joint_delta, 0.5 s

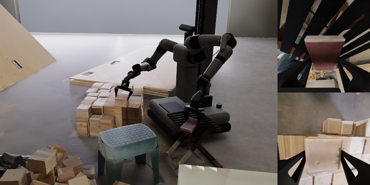R joints -18 46 -36 -132 -20 75 -52, 448 -128 285, 31 17 -93, 86 -46 21, 89. L joints -60 111 -90 -114 -63 -24 -22, 186 463 315, 19 15 -97, -63 78 -1, 71. Camera 972 1779 1050, -31 -89 -34, -95 33 0

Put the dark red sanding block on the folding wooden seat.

R499500501501503500496501 L500500500500500500500519
